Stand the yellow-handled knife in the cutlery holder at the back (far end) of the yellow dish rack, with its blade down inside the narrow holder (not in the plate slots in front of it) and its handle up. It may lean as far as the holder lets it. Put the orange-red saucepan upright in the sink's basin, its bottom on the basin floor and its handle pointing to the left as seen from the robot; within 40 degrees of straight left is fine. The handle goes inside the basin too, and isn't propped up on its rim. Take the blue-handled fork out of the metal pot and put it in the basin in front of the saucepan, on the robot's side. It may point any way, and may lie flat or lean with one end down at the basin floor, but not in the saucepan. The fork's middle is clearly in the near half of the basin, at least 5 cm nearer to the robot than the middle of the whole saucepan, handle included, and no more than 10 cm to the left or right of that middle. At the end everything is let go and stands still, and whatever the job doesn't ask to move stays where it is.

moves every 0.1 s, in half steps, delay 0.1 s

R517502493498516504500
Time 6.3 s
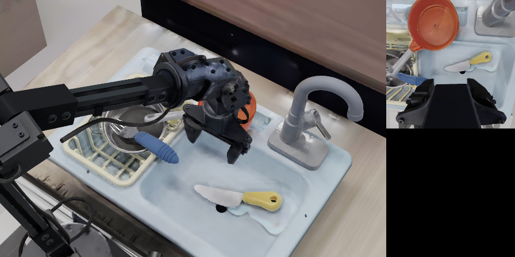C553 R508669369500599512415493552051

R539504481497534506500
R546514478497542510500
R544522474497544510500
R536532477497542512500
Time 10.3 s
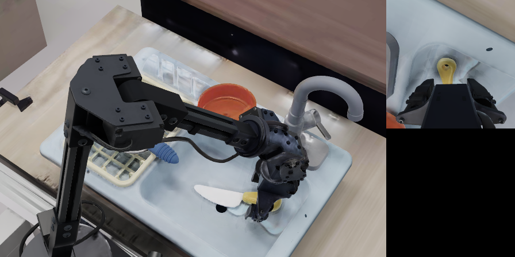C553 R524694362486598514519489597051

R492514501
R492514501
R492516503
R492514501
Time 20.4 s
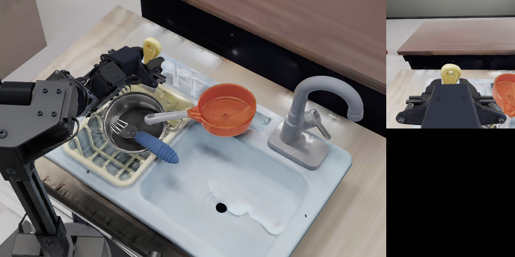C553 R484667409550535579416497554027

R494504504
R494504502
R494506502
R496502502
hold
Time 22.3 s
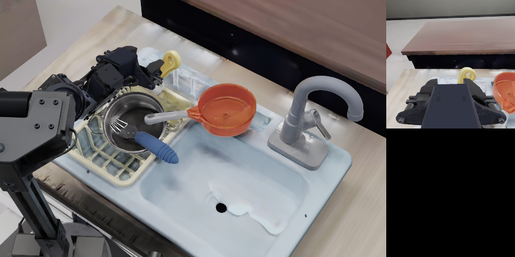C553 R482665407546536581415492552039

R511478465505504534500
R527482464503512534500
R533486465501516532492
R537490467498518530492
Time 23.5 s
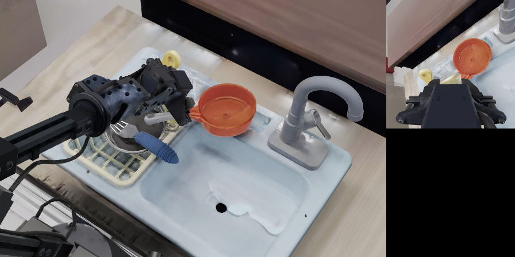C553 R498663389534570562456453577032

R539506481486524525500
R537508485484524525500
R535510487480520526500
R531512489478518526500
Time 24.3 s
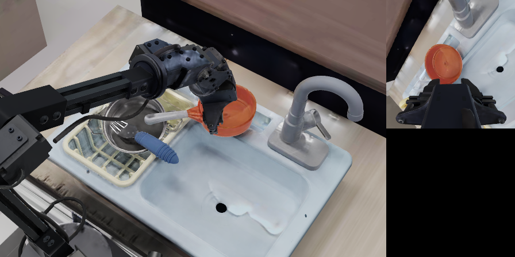C553 R509667384517593532496468595032

R511516493478512520500
R510516495479510518500
R508514495483508513500
R506514496487506511500
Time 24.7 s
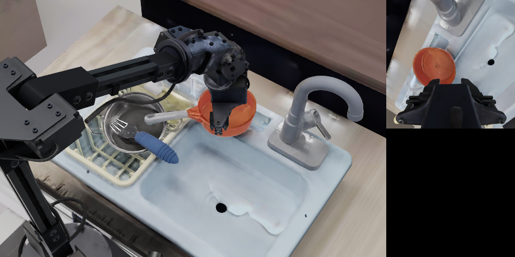C553 R511670383506598517507483598032

R504514496489506509500
R504512498489506509500
R502506498492502505500
hold
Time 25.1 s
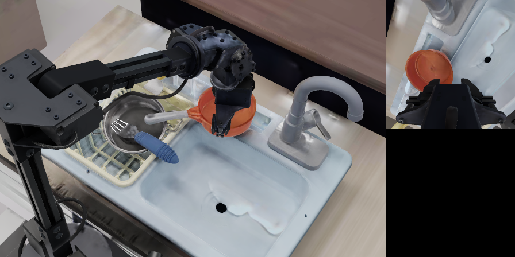C553 R511673383501600509511491599032

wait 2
R502508496
R503516494
R503522494500502502500
R504520498
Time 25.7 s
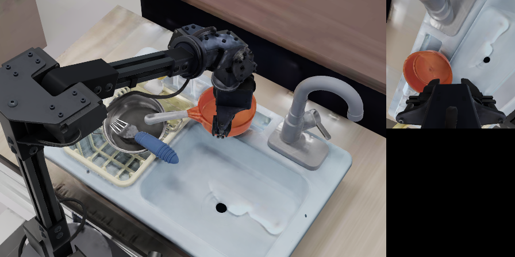C553 R511674383500600508511492599032

R504518498
R502518500
R502518500
R502518500
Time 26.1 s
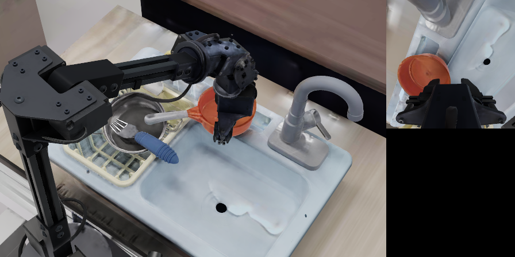C553 R512677382500600507512493599032

R500514500
R502508500502500500467
R502504502502500500467
R502502502504500498481
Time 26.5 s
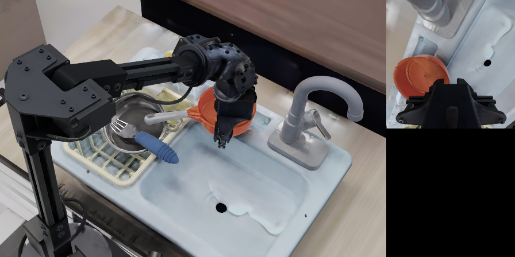C553 R512678382500600507512493599013

R502502502504500498493
R502504500502500500493
R500502500502502500493
hold
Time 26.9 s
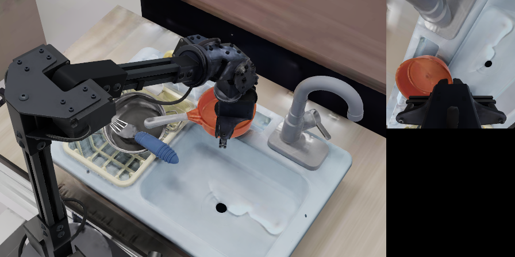C553 R512678382500600508511492599007

hold
hold
hold
R500482494504504500493
R499464486508508499493
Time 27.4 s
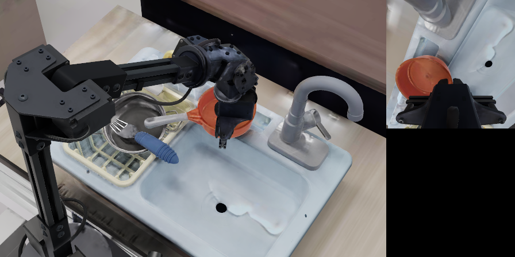C553 R512679382500600509512491599007

R500462472506520500493
R503464464504530498493
R498476456500534500493
R498484456500536500493
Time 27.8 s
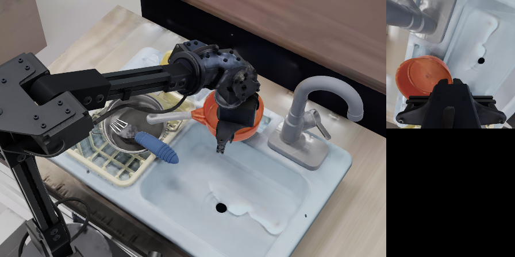C553 R513674377503599513527487595007

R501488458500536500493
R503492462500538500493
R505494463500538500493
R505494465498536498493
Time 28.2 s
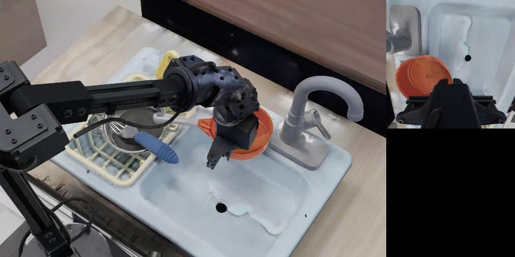C553 R513673369504599512553487584007

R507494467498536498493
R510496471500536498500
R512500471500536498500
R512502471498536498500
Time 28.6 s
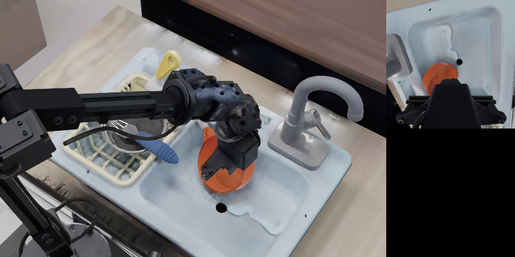C553 R514674362506599510574489567000

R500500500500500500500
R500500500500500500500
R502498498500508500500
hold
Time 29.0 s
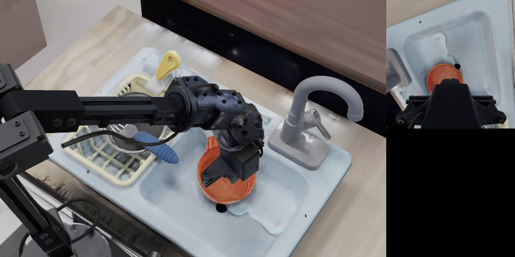C553 R515675360507599508580489560000

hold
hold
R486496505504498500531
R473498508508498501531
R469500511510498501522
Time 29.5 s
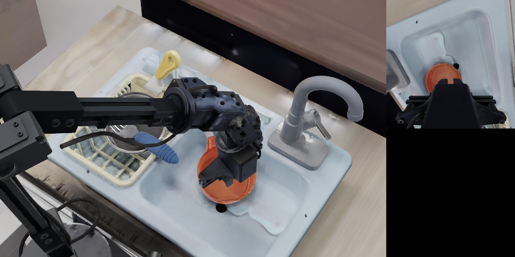C553 R513675360506599509581490558017

R471504512510498501505
R477508512510498501500
R483512509512496501500
R489514507512496501500
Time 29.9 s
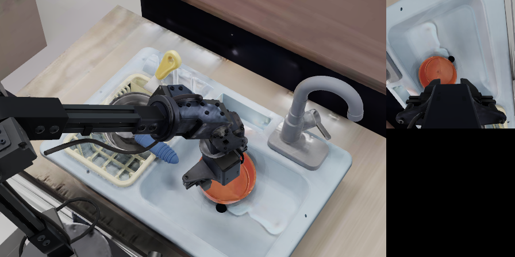C553 R508677361504599516581487557030

R492514503510498501500
R492518503510500503500
R494520500510500503500
R498514498
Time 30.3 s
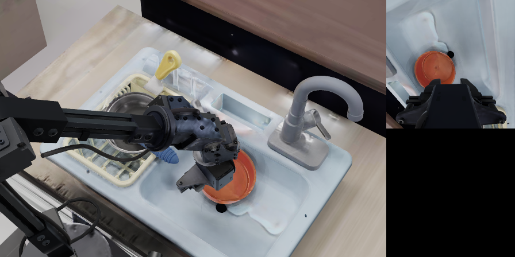C553 R506680363503597524580483557030

R498512498504500504500
R498512500506500503500
R498512500
R498514500504500502500
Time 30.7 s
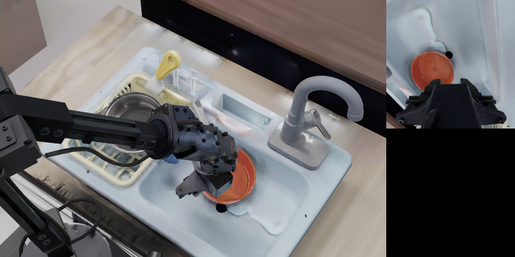C553 R506683362501596528580482557030

R496516500
R496514500502502502500
R500506502
hold
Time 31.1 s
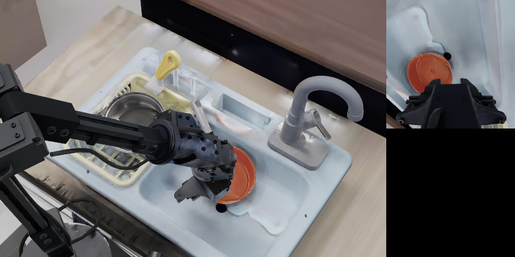C553 R505685362501595530581482556030

hold
hold
R498506504
R498512506500498502500
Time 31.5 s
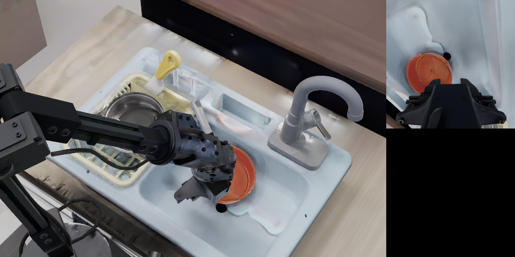C553 R505685363501595530581482556030

R495516508
R495518508500496500500
R495516508
R495516508
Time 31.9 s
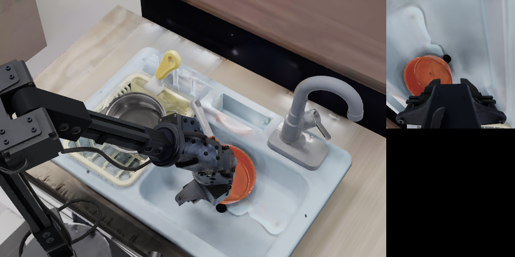C553 R505688363501595530581482555030

R497512506
R495512506
R497512506
R497512506
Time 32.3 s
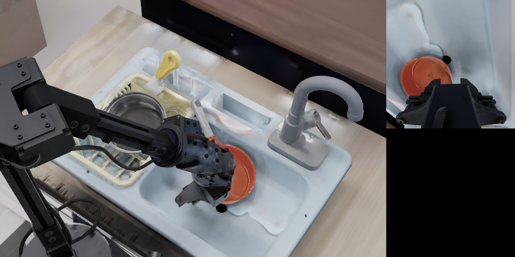C553 R505691364501595530581482556030

R497506506500498502470
R496502504500498502470
R498500502500498500483
R498500502500498500494
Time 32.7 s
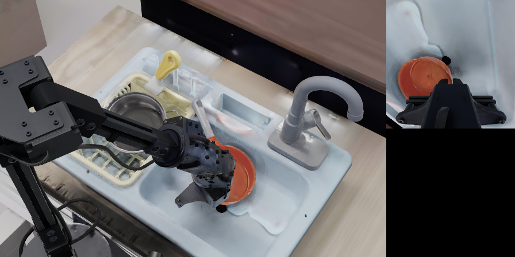C553 R505692364500595530581482556007

R496500502500498502494
R498500502500498502494
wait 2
R496502502
R496500502
R509486491498494498494
R518472478496490498494
R528474472494482495494
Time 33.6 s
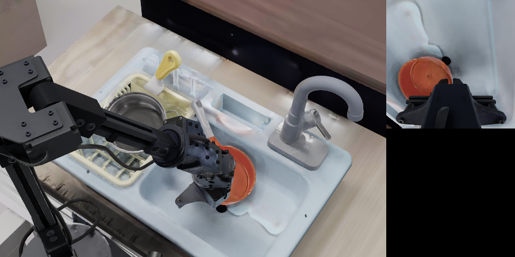C553 R505692363499596529580483558007

R540480473493480491494
R538490475491478491494
R534496477489478491494
R528500480489478493494
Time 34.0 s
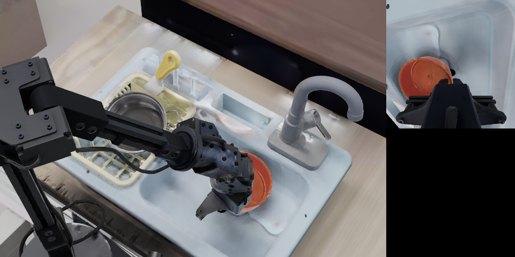C553 R512689358503597524570481569007

R527500482489478493494
R523500484489478493494
R521500486489476493494
R521500486491478493494
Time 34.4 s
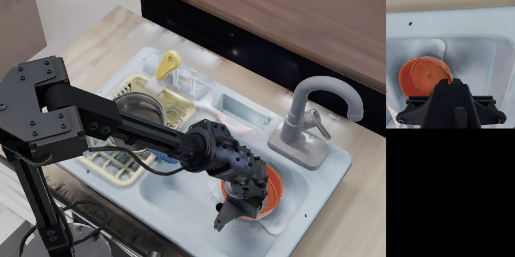C553 R517689355505598518557483580007

R521502486491482493494
R511500491494490497494
R512502495
R514506495
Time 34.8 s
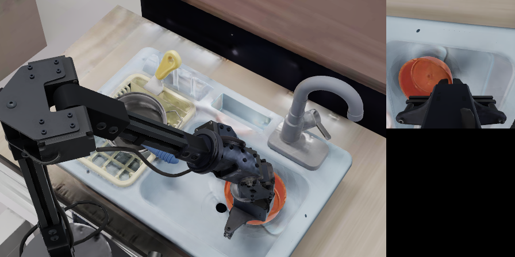C553 R519690353505599514549485586007

R515504493500498496494
R514506497
R510508499
R508510499
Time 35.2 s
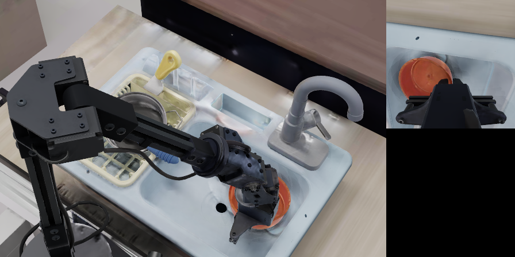C553 R521692352507599513548485587007

R506504500
R506500500
R506498502
R504496504
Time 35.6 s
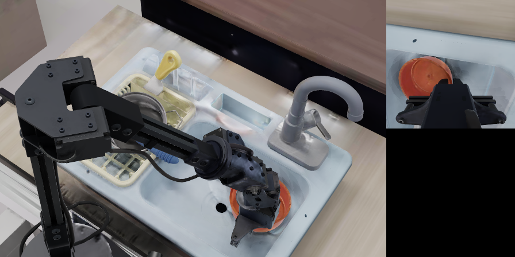C553 R521693351507599513547486587006

R504498502
R506496502
R504498502
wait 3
R500500500500500500517
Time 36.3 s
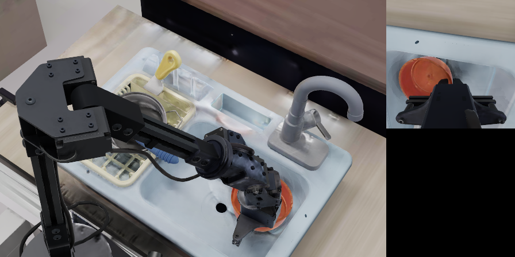C553 R522693351507599513547485587006

R500498500500500500517
R500498500500500500513
hold
hold
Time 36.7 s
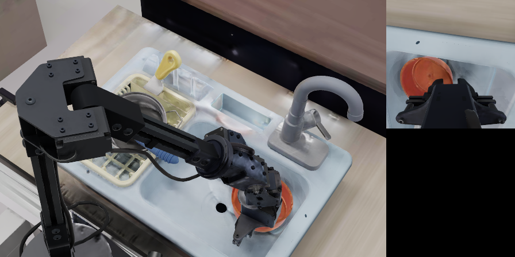C553 R522693352507599513547485587022

hold
R498456500
R496410500
R483396513498500498522
R468408525496502498522
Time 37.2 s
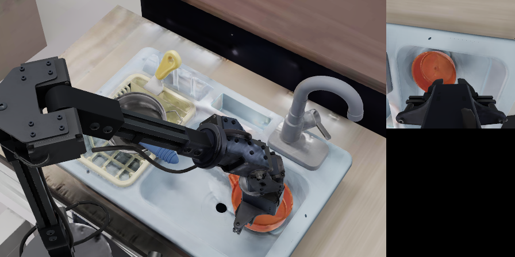C553 R521682352507599514549485586026

R449444536496500500512
R441470545496500500500
R452488530494498502500
R452496526494498504500
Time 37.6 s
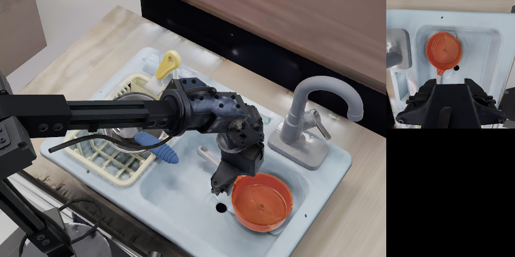C553 R514671359509599513552485584043

R446498530494504504500
R444498533492500505500
R450498528492500505500
R456502522492502505500
